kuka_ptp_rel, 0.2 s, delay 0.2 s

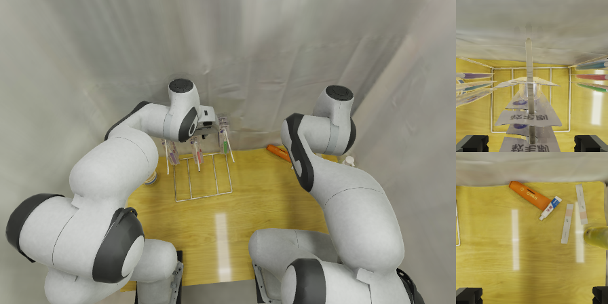R joints -7 -36 -11 -152 -8 116 31, 329 -347 347, -2 0 -100, 3 -100 0, 78. L joints -5 -13 -16 -140 -4 127 21, 423 65 304, 0 0 -100, 11 -99 0, 63. Camera -91 -42 1126, 48 -2 -88, -5 -100 -1

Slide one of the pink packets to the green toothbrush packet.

L: GRIP(45.2)
